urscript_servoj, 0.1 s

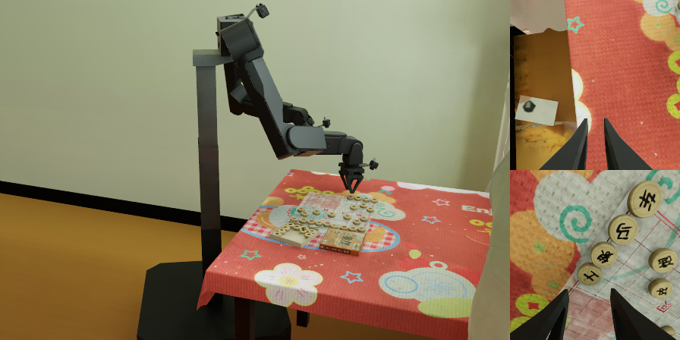R joints -24 17 42 -69 -32 -23 78, 529 -172 47, 0 -2 -100, 12 -99 2, 40. L joints 7 -27 -44 99 25 10 -51, 472 104 111, 47 -31 -83, -54 -84 0, 16. Torso joints 0. Base. Camera -42 -1969 797, 11 93 -34, 99 -11 0
servoj([-0.4180, 0.2919, 0.7338, -1.2023, -0.5669, -0.4084, 1.3605]) # right
rq_move(154) # right
servoj([0.1303, -0.4676, -0.7607, 1.7215, 0.4441, 0.1706, -0.8951]) # left
rq_move(214) # left
set_torso([0.000])
set_base([0.000, 0.000, 0.0000])

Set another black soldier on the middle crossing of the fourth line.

servoj([-0.3656, 0.3880, 0.7126, -1.3500, -0.6106, -0.4407, 1.3742]) # right
rq_move(150) # right
set_base([0.000, 0.000, 0.0037])
